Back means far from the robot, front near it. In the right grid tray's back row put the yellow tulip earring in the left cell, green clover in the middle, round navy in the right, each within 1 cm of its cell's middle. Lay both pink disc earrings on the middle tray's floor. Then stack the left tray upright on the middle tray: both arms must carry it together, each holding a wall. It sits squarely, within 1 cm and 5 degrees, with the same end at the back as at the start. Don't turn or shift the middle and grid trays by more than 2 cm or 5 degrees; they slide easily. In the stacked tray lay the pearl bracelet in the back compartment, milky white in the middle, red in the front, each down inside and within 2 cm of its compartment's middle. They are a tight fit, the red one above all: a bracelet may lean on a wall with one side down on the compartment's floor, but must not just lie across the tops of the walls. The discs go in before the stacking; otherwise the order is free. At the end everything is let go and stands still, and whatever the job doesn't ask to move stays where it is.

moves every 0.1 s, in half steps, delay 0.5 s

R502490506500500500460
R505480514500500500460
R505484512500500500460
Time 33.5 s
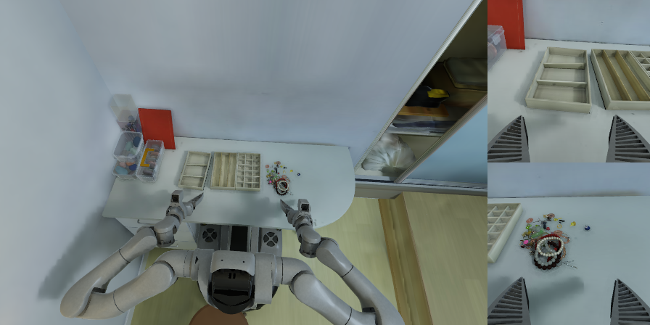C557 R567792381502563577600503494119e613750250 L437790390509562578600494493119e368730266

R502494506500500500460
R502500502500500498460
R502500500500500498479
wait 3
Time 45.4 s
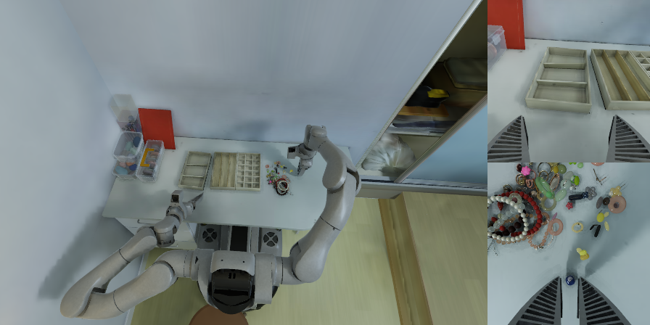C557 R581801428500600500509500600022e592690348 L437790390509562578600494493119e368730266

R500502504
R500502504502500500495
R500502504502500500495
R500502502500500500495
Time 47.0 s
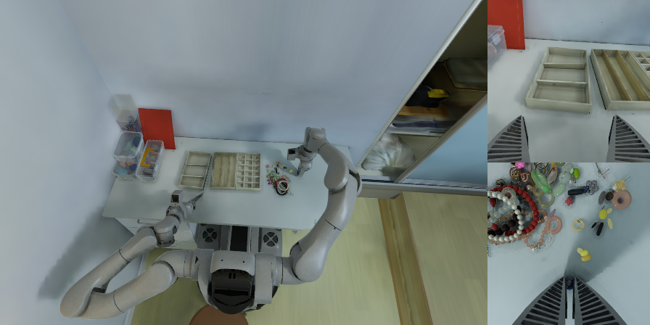C557 R581805428500600500510500599009e594692348 L437790390509562578600494493119e368730266

R500466504
R500464504
R498468504
R498482504
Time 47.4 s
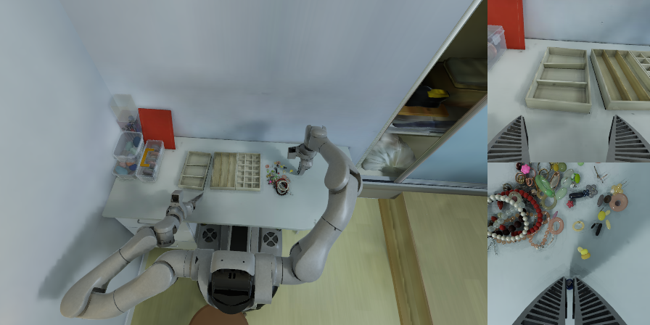C557 R581801427500600499510501599009e593691348 L437790390509562578600494493119e368730266

R498492504
R498496502
R498496502
R498496502
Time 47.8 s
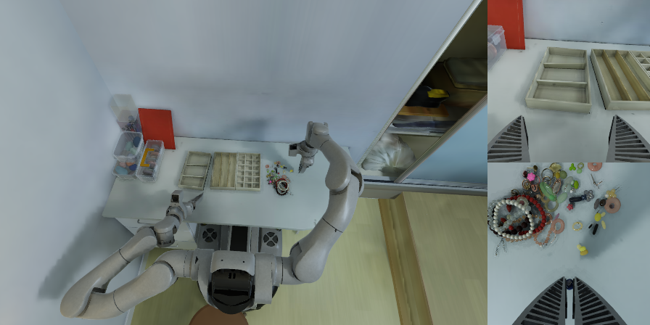C557 R581795427500600499511501599009e593689347 L437790390509562578600494493119e368730266

R498496502
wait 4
R483496521504500498500e487500509
R436488568512498493500e448504539
R367490613517498491500e402518568
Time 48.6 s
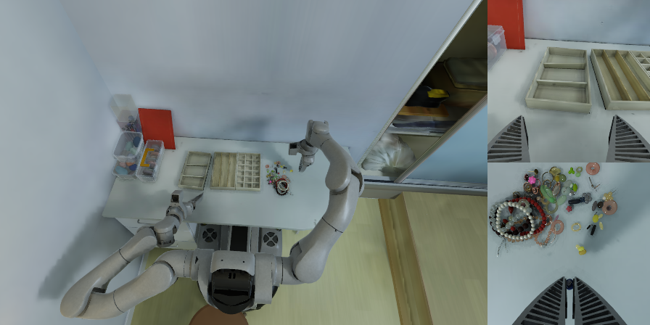C557 R581793428500600499510501599009e592688347 L437790390509562578600494493119e368730266

R297502621520494495500e365538583
R256524596518492499500e352552573
R265538553512492503500e365558553
R335536516504496504500e408544530
R432524500e461522511
R486510499
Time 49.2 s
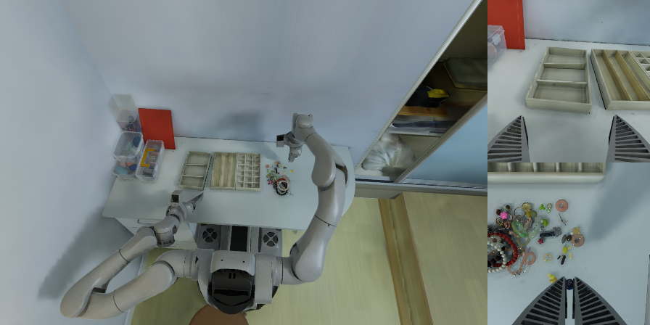C557 R562789444503599510508490599009e580690355 L437790390509562578600494493119e368730266

R500506498
R502504498
R502504496
R500504496
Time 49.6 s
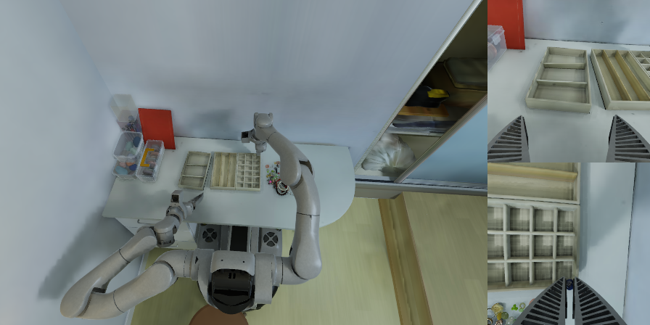C557 R523793455501598517504483598009e558698365 L437790390509562578600494493119e368730266

R502504498
hold
hold
R502510500
R502518500
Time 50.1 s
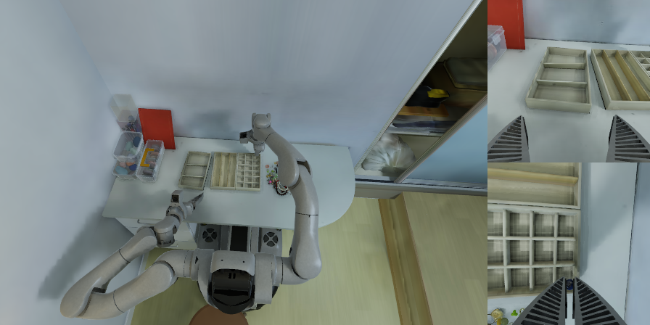C557 R522794454501599517504483598009e556699365 L437790390509562578600494493119e368730266

R502522498
R502520498
R502516498
R502512498
R502508498
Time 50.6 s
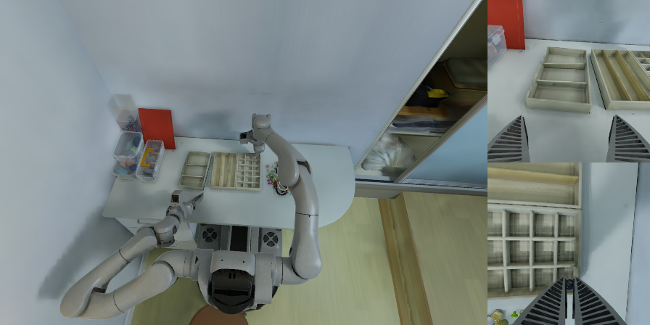C557 R522795454500599517505483598009e556699365 L437790390509562578600494493119e368730266

R502504500500500500514
R500502500500500500506
hold
hold
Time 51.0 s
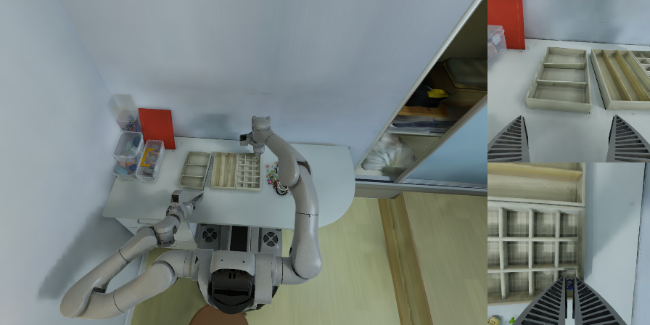C557 R522798454500599517505483598009e557700365 L437790390509562578600494493119e368730266

hold
hold
hold
R500490500
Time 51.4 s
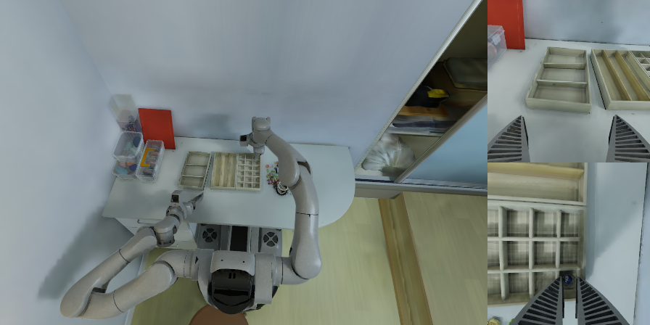C557 R522799454500599517505483598016e557701365 L437790390509562578600494493119e368730266

R500482500
R500472500500486498509
R500466502502474496509
R502468502502474496506
R504480500500486496500
R504492500
R502496502
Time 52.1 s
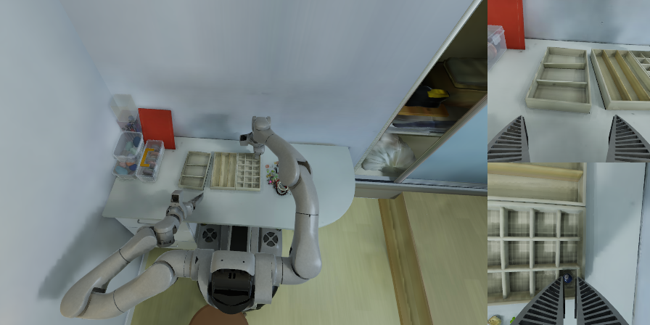C557 R522797454500599517503483599016e557700365 L437790390509562578600494493119e368730266

hold
hold
hold
hold
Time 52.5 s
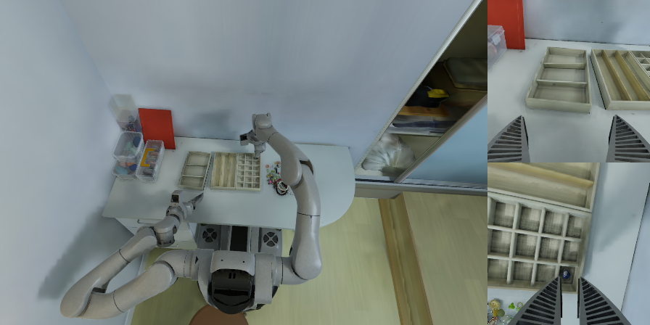C557 R522793454500599517490483598023e558697364 L437790390509562578600494493119e368730266

R516498501e510496497
R554496499498492498500e532486492
R604494491496486494500e557476482
R639492475492482495500e574470473
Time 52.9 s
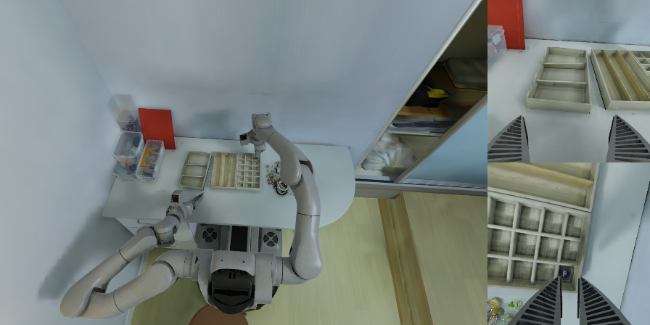C557 R522793454500599517490483598023e558697364 L437790390509562578600494493119e368730266

R653496452488482497500e586468465
R650500432484482499500e588470458
R629504420482482501500e577476457
R597504424486484503500e564480460
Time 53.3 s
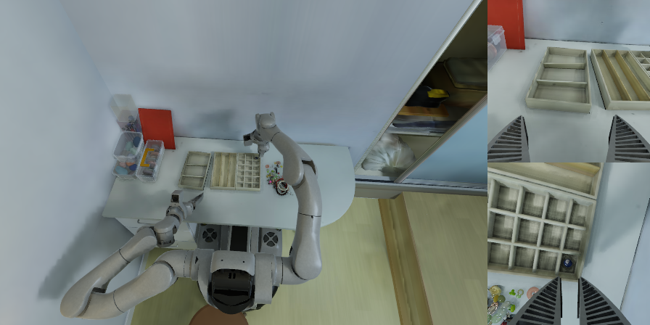C557 R530793453502599516486484598023e563696363 L437790390509562578600494493119e368730266

R557502448490490505500e542486471
R521498479e517494487
R500496496
R494496500
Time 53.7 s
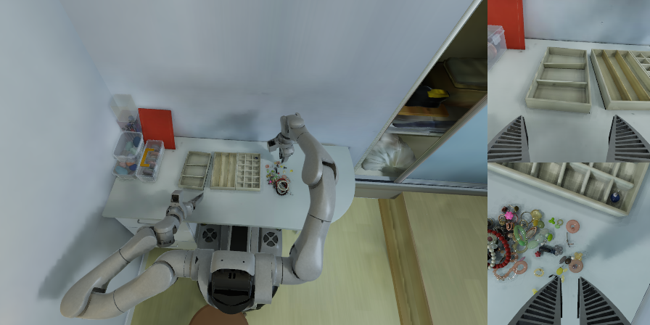C557 R561794442504600506473495596023e578690357 L437790390509562578600494493119e368730266

R496498500
R496500500
R496500500
hold
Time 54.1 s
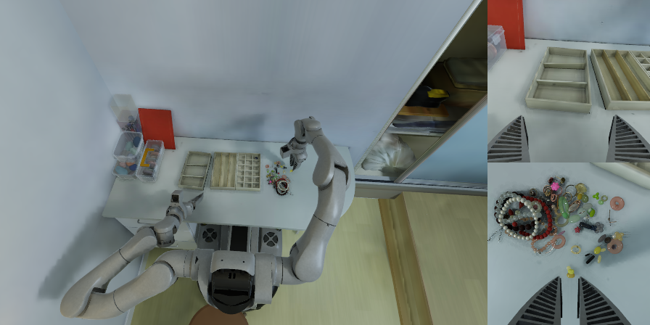C557 R572795433503600500467501594023e585688352 L437790390509562578600494493119e368730266

hold
hold
R498512500
R498524500
R500532500
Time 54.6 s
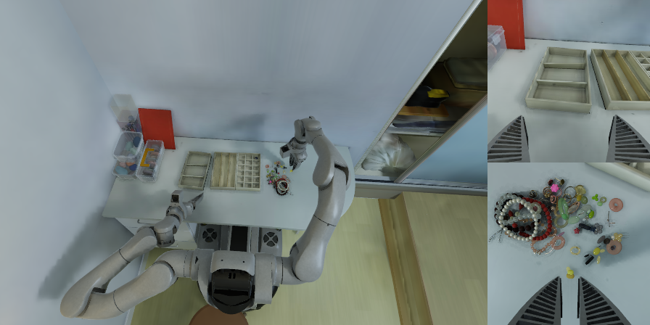C557 R571795433502600500467500594023e585688352 L437790390509562578600494493119e368730266

R502534500
R504524500e514522501
R504524500e516522501
R504530498
R504522498
R500512500
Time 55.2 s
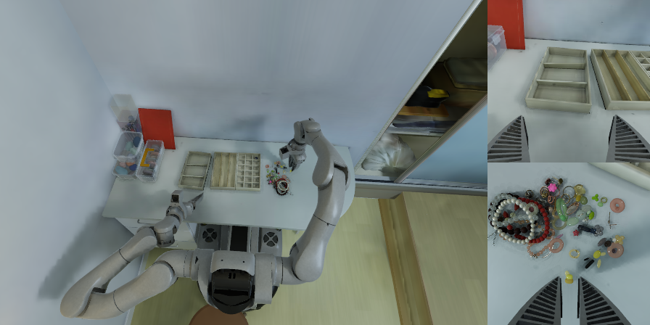C557 R570799434501600500467500594023e585690353 L437790390509562578600494493119e368730266

R500508502
R502506502
R502504502
R502502502502500498495
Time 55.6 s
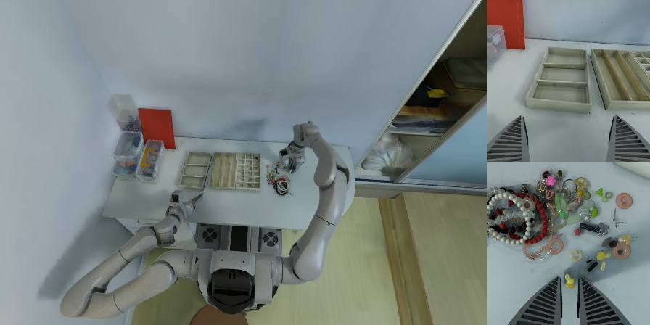C557 R571803433501600500467500594023e587693353 L437790390509562578600494493119e368730266

R502502502502500498495
R502500504502500500495e506506500
R502500504502500500495e506508500
R502502500500502500495
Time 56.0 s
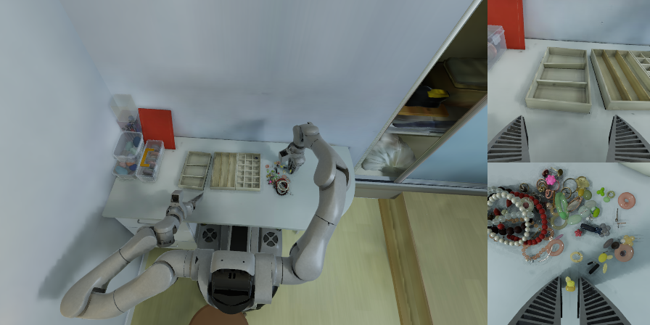C557 R571804433501600500467500594023e587694354 L437790390509562578600494493119e368730266

R500502498500500500495
R498500500500500500495
R498500500500500500495
R498500500500500500495
